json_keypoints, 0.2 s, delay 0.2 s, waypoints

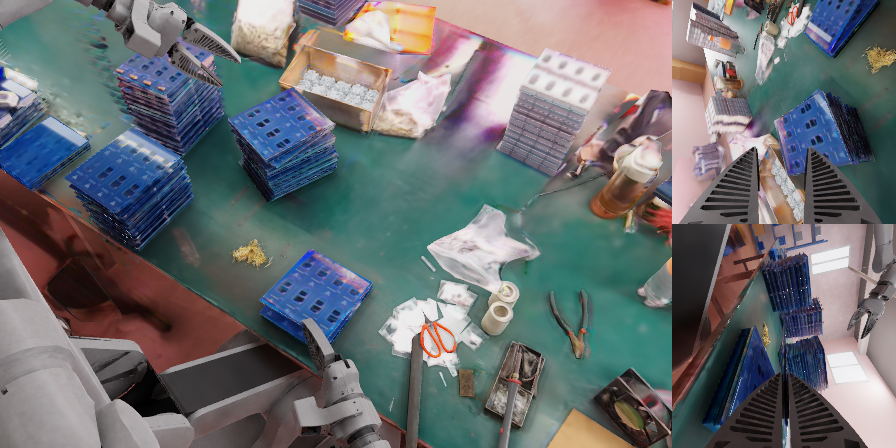R 368 -45 81, 28 95 -11, 20 6 98, 4. L 522 409 349, 58 -46 -67, -62 28 -73, 58. Camera 105 -446 1089, 37 45 -81, 77 -64 0
{"right": {"points": [334.8, -159.3, 94.8, 365.7, -45.6, 69.4, 370.5, -44.1, 92.9]}, "left": {"points": [452.2, 463.9, 429.5, 497.7, 419.9, 320.4, 546.3, 398.2, 377.2]}}

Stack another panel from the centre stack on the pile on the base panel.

{"right": {"points": [335.0, -159.4, 82.7, 366.1, -45.4, 59.3, 370.1, -44.3, 78.9]}, "left": {"points": [451.5, 463.7, 428.8, 496.4, 419.7, 319.2, 546.4, 398.0, 377.3]}}
